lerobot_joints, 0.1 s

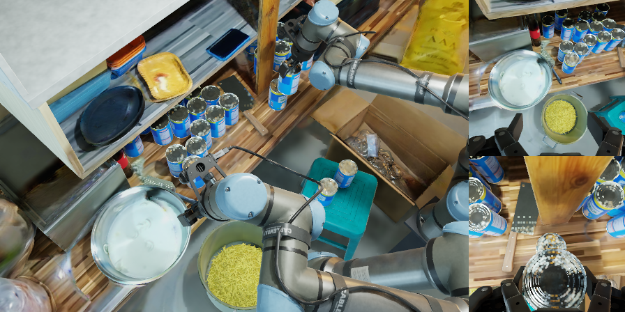R joints -70 -109 -88 -58 87 13, 694 -204 222, 29 3 -96, 12 -99 0, 75. L joints -46 -54 -110 -85 73 40, 375 364 412, 47 0 -88, 1 -100 0, 88. Camera 26 530 1263, 41 -30 -86, -60 -80 0
{"right_j1.pos": -69.9, "right_j2.pos": -109.4, "right_j3.pos": -87.6, "right_j4.pos": -57.7, "right_j5.pos": 87.4, "right_j6.pos": 12.7, "right_grip.pos": 86, "left_j1.pos": -45.7, "left_j2.pos": -54.4, "left_j3.pos": -110.2, "left_j4.pos": -85.1, "left_j5.pos": 72.6, "left_j6.pos": 40.1, "left_grip.pos": 100}

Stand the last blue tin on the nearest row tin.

{"right_j1.pos": -70.1, "right_j2.pos": -111.0, "right_j3.pos": -85.4, "right_j4.pos": -58.2, "right_j5.pos": 87.4, "right_j6.pos": 12.5, "right_grip.pos": 40, "left_j1.pos": -45.7, "left_j2.pos": -54.4, "left_j3.pos": -110.2, "left_j4.pos": -85.1, "left_j5.pos": 72.6, "left_j6.pos": 40.1, "left_grip.pos": 100}
